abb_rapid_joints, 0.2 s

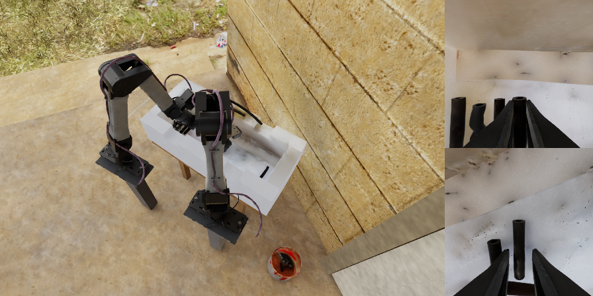R joints 33 111 48 -21 11 58, 272 -74 409, 18 -11 -98, -44 -90 2, 25. L joints -22 107 35 9 -8 -16, 324 100 417, 47 -5 -88, -9 -100 0, 12. Camera -252 -374 1401, 45 26 -85, 50 -87 0
T_ROB_R: MoveAbsJ [32.7,111.2,47.9,-21.0,10.9,57.8], vmax, fine, tool0;
T_ROB_R: g_MoveTo 25.0;
T_ROB_L: MoveAbsJ [-22.5,107.1,35.1,9.3,-8.1,-15.5], vmax, fine, tool0;
T_ROB_L: g_MoveTo 12.3;

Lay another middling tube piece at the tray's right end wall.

T_ROB_R: MoveAbsJ [32.4,111.9,47.8,-20.2,11.0,57.8], vmax, fine, tool0;
T_ROB_R: g_MoveTo 25.6;
T_ROB_L: MoveAbsJ [-22.5,107.7,33.9,10.3,-8.1,-14.9], vmax, fine, tool0;
T_ROB_L: g_MoveTo 9.3;
